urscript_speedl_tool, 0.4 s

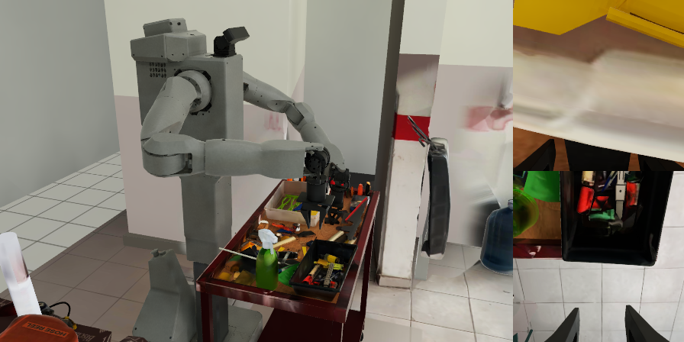R 176 630 1254, 1 100 2, 95 0 -32, 31. L 330 890 1820, -12 99 1, 17 1 98, 55. Base. Head 0 58. Camera 903, 0 34 94, 100 0 0

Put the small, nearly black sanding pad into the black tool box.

speedl(in_tool([-0.002, -0.006, 0.009, 0.02, -0.01, 0.00]), a=5) # right
rq_move(164) # right
speedl(in_tool([0.000, 0.000, 0.000, 0.00, 0.00, 0.00]), a=5) # left
rq_move(97) # left
set_base([0.000, 0.000, 0.000])
set_head([0.00, 0.00])
